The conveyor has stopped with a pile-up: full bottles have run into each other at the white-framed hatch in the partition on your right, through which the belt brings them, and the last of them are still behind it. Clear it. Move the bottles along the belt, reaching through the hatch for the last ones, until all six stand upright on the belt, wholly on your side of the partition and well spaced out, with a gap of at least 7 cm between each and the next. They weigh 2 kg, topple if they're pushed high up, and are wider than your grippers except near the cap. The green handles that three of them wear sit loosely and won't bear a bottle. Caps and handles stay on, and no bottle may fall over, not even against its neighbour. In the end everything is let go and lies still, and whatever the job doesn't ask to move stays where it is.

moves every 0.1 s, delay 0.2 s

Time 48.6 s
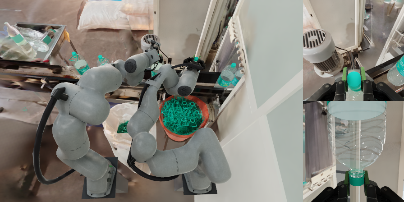C559 R562700449532525591405503532028e484691298 L501705459541552575588500452026e429632325

R455497501500488499490e502491480 L455496490498494499490
R454497502499488500490 L455496490498494499490
R455497503499488501490 L458496488498495499490
R453497504499488501490 L459495487498495499490
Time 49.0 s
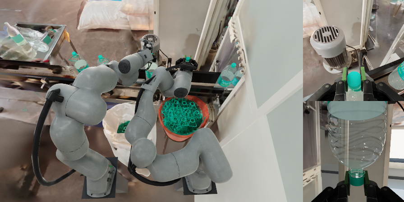C559 R548700450522525595402505521028e484693292 L490705460537552577590499457026e426631323

R452497504499487501490 L459495488499495499490
R453497504500488501490 L460495488499495499490
R453497504500488501490 L461495488499495500490
R453496504500488501490e503487491 L460495487499495500490
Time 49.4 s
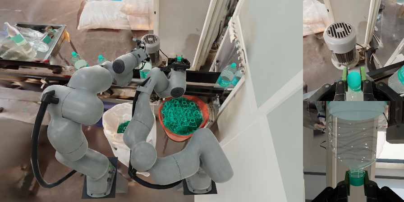C559 R534701452510526596401506508028e484693289 L479706462533552579593499462026e424630322

R454496504500488501490e503486492 L460495487499495500490
R453497504500488501490 L458495488499495500490
R453497504500488502490 L457495488499495500490
R456498503499488502490 L460495488499496501490
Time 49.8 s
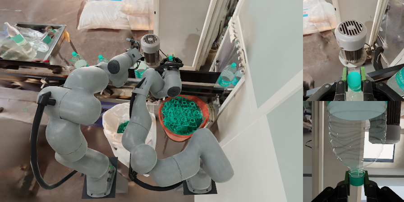C559 R519702454499526597400508496028e485693287 L469706463529552580594499467026e422629321

R457498504501489502490 L462494489500496500490
R458497506502489503490 L464494490501496500490
R467498506503491503490e501494502 L472495491502496499490
R476499506503493503490e500495503 L478496491502497499490
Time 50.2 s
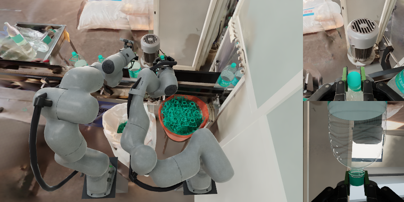C559 R506702456487526596402508485028e485694286 L459706464524552582596500472026e420629321

R488504506503496503490 L486502491
R497508506503498503490 L492507492502500500490
R502511505502500503490 L496512492
R504512504501500503490e500497505 L499516493
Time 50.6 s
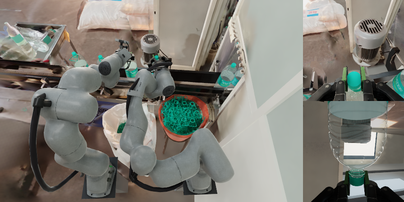C559 R499704456481523595403509479028e484696286 L454707464522550583597500474026e419629321

R504507503500500503490e500491504 L500513493
R502507500500500504490 L501512491
R502510497499500504490 L501508489
R502512495498501504490 L500506487
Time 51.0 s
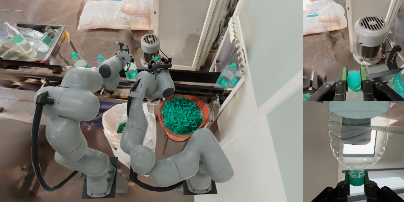C559 R499707457481521596403510479028e484699287 L454712464523550584597500474026e420630323

R501513495498501504490 L499507486
R501515493498501504490 L499509485
R500517491497501504490e502486492 L499511484
R500519489497500503490e502487490 L500513482
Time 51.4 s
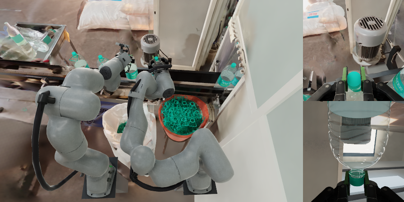C559 R499707457481520596403510479028e484699286 L454712463523548585597500474026e420630324

R500520488497500503490 L500514482
R501520490496500504490 L499514483
R502520490496501504490 L498514484497500500490
R503520491495501504490 L498514485497500501490
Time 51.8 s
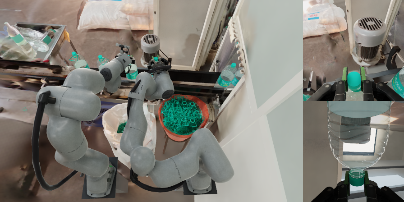C559 R498707456481519596403511479028e484700286 L455712462523547585596500474025e421630324

R503520491495500504490 L498514486496500501490
R502520492495500504490 L498514486496500501490
R502520492495500504490 L498514486496500501490
R502519492495500504490 L498514486496500501490
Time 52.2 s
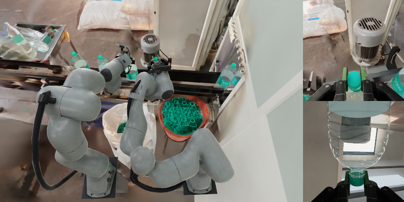C559 R498707456482518597403511480028e484700285 L455712462523546586597500474025e421630323

R502519492495500503490 L498514487496500501490
R501519494495500503490 L498514488496500501490
R499519497495499502490 L497513491496500501490
R498518499495499502490 L497513495496499501490
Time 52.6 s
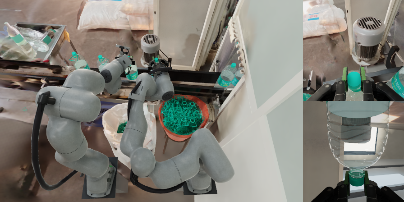C559 R499707454482518597402509480028e484699284 L455712460523546585596500474025e421630322

R498518500495499501490 L497512498497499501490
R497518501496499500490 L498512500497499501490
R496518501496498500490 L498512500497500501490
R496518501496498500490 L498512500497500501490
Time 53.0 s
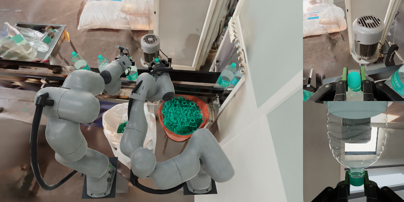C559 R500707454482518597402507481028e485697283 L455712459523547585597500474025e421629321

R496518501496498500490 L498512500497500501490
R496518501496498500490 L498512500497500501490
R497513500497499500540 L499509500498500501540
R499509499498499500540 L499506500499500501540
R500505498499500500540 L499503500499500500540
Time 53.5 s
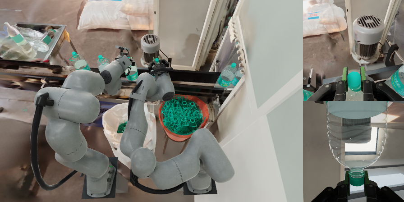C559 R500707454482518597402507481028e485697283 L455712459523547585597500474025e421629321

R502499498500500500540 L500499500501500500540
R503495493501500500540 L500497495501501500540
R504494488501500500528 L500496490501501500530
R506492474501501499516 L496494476501500500518
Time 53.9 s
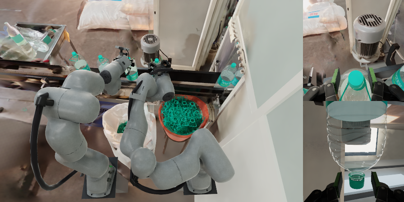C559 R500708453482519597402507481071e485697282 L454713459522548585597500475070e420629321

R508490463 L492492464500500500507
R506492465 L493492466
R514492465500502500500 L489490461499499500500
R524493467500505500500 L485489459498498501500
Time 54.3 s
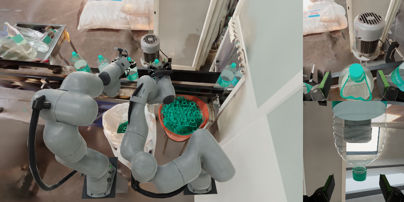C559 R502706446484518597402507482087e486696276 L452712453522549585597500475087e419627316

R531493469499507500500e510497472 L484490457497498501500
R539494476499509500500e508499480 L482489455496498501500
R543494482499510500500 L479488454496498501500
R545495488499511500500 L478488456496497501500
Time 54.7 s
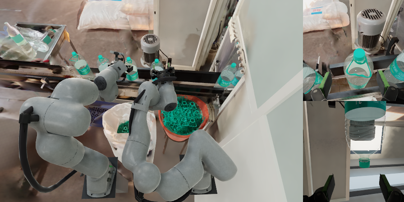C559 R510705436490517598401506489087e489696268 L446710442519551584598499478087e415624304

R547494493500513501500 L476487457496497501500
R548494495500514501500 L473487458496497502500
R547494497500514501500 L471486461497498502500
R548495499499515501500e494503514 L473487467498498502500
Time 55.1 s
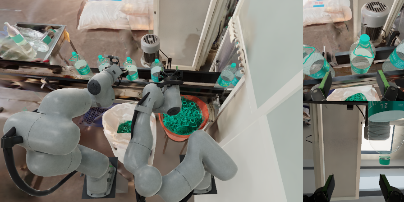C559 R522704433501516599400506500087e490695266 L441709432516556581598498481087e411623291

R550496501499516501500e493503519 L477487473
R549496501500517501500 L481488478
R550497502500517501500 L487490487
R550498501500518501500 L491492494
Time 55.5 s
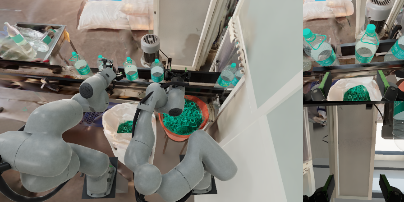C559 R538703430517516597402504517087e489695268 L433707421515559579599498483087e407624277

R548498502500518501500 L493492499
R548498502500518502500 L495493502
R547497504500518502500 L495492503
R545496505500518502500e493490538 L495492503
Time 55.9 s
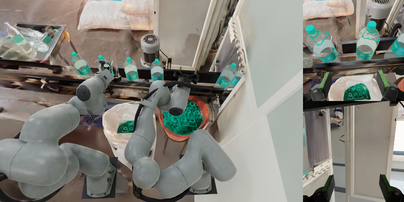C559 R554703428534515593406503534087e487693274 L432707419515559579599498484087e406625272

R545495506500518501500e493490541 L496492503
R546495506501518501500 L497493503
R545495506501517501500 L500494502
R545495506501517501500 L502496502
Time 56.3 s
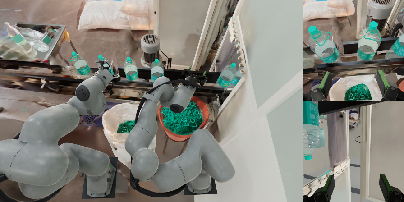C559 R567703427548516586413501548087e486690282 L431706419514559580599499484087e406625272

R546494506501516501500 L503498502
R545494506501516501500 L502499502
R546494506501515501500 L501500502
R546494507502515501500 L501500502
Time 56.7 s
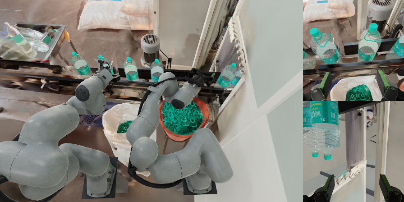C559 R584703425563516576423500564087e485687294 L431705419514558580599500483087e406625271

R545494507502514501500 L501501502
R544493509502512501500 L501501502
R540493511501510500500 L501502501
R535493512501508500500 L501502501
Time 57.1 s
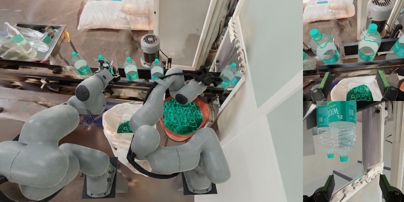C559 R598703424573517566433499574087e486684305 L431704419514558580599500483087e406625271

R528493512501507499500 L501502501
R522493512501506499500 L500502501
R517493513501504499500 L500502501
R513493514501503499500 L500502501
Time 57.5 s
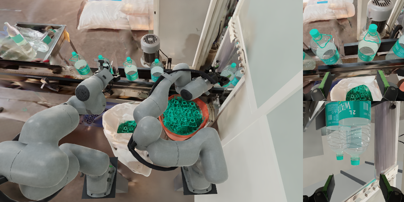C559 R608703424578517560439498579087e488683314 L431704419514558580599500483087e406625271

R511493515 L500502501
R510494515 L500502501
R510494515 L500502501
R510495515 L500501501
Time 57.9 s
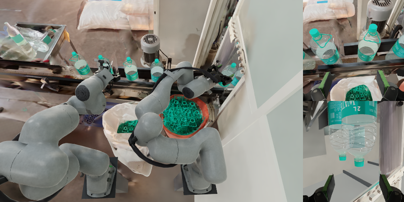C559 R611702425579517559441498581087e489683318 L431704419514558580599499484087e406625271

R509495516
R507495516
R504495515
R503495514
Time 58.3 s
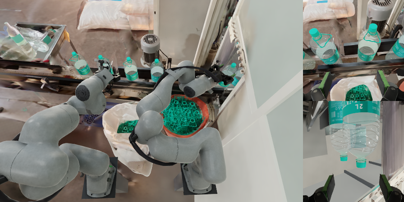C559 R614702425580517558442498581087e489683320 L431705419514558580599499484087e406625271

R502495514
R501495514
R501495514
R502496511
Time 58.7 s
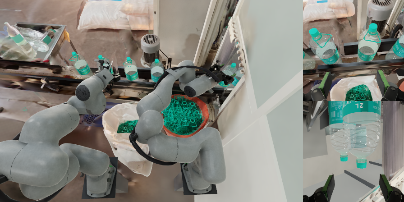C559 R614702426580517558442498581087e490683321 L431705419514558580599499484087e407625272

R503497508
R502498504
R501498501
R499498500
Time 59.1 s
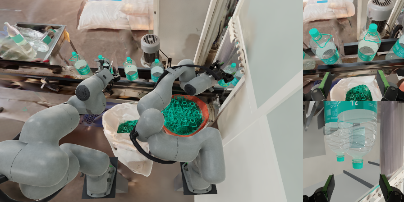C559 R615701429579517558441498581087e490683323 L431705419514558580599499484087e407625272

R498498499
R498498499
R498498499
R498498499
R498499499
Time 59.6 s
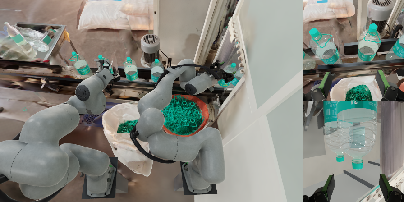C559 R615701429579517558441498581087e491683324 L431705419514558580599499484087e407625272

R498500499
R498500499
R499501498
R500501498
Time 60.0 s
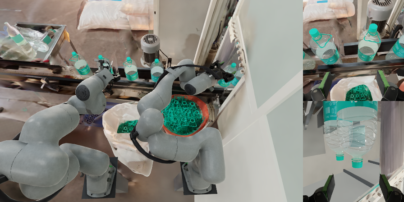C559 R614701429580516558441498581087e490685323 L431705419514558580599499484087e407625272

R500501498
R501501498
R501501498
R501501498
R501501498
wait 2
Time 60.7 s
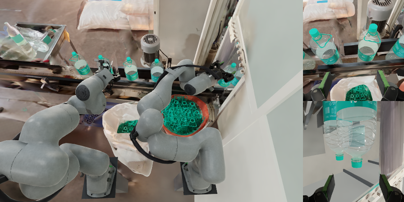C559 R614701429580516558441498581087e490685323 L431705419514558580599499484087e407625272

hold
hold
hold
R512502509501501501478
R523504518501501501478
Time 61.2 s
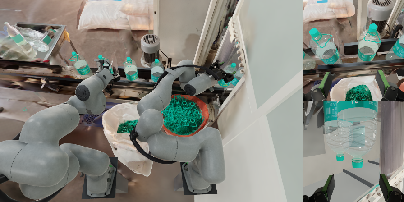C559 R614701429580516559441498581087e490685324 L431705419514558580599499484087e407625272

R525503518500501500479
R532502523500502499476
R532502526501502498483
R528502527501501497483
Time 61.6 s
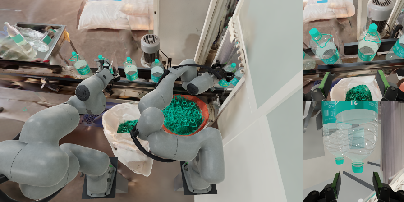C559 R619703431579518559441497580065e492686328 L431705419514558580599499484087e407625272

R523502523501501497500
R518501520501501497500
R511500515501501497500
R506500511
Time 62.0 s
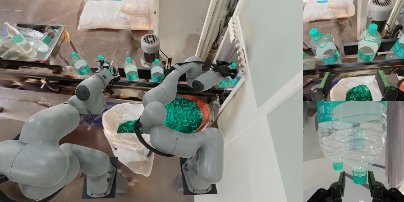C559 R626704436579518559441497581048e494688335 L431705419514558580599499484087e407625272

R504499509501501498460
R503499507501501498460
R503499506501501498460
R503499505501501498467
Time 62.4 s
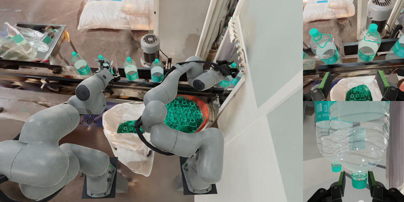C559 R627704437579518559441498580032e495689336 L431705419514558580599499484087e407625272

R504499503501502499472
R504499502501502499472
R502488501501502499472
R501476500
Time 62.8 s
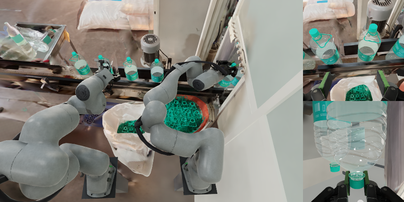C559 R626704438579518559440498580028e495690337 L431705419514558580599499484087e407625272

R501477500
R501477500
R501477500
R501477500
R501477500
R501477499
R502477499502502499490
R502477498503502498490
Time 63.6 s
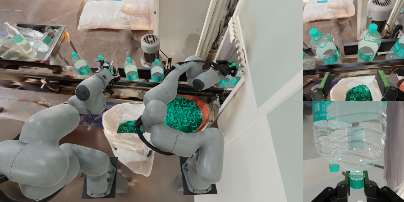C559 R626703438579519559440499580028e495687336 L431705419514558580599499484087e407625272

R502479499502501497490
R502482500502500497490
R501489501501500497490
R500496502
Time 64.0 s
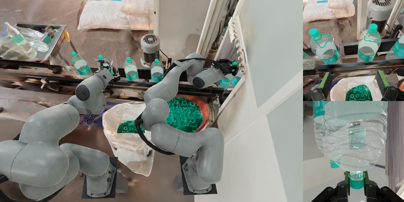C559 R627699438580518558442497581028e496683336 L431705419514558580599499484087e407625272

R498501503
R498502503
R498503502
R499502501
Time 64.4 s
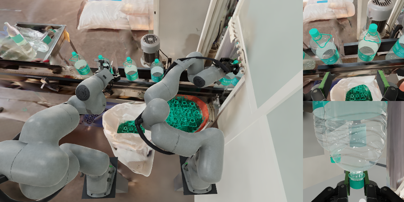C559 R627697438580517558442497581028e497683336 L431705419514558580599499484087e407625272

hold
R497501500
R493502501501499499490
R481504503501495499490
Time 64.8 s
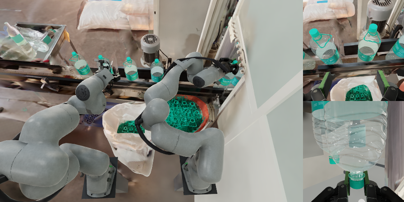C559 R626698438580517558441498581028e496684336 L431705419514558580599499484087e407625272

R469505505501492499490
R456502506501487499490
R447499505501483500490
R449496501501483500490
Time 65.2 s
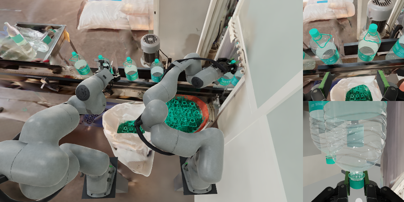C559 R621699441577516561438500578028e494687333 L431705419514558580599499484087e407625272

R449494498501483500490
R449494498502484500490
R455495497501485500490
R457497496501485500490
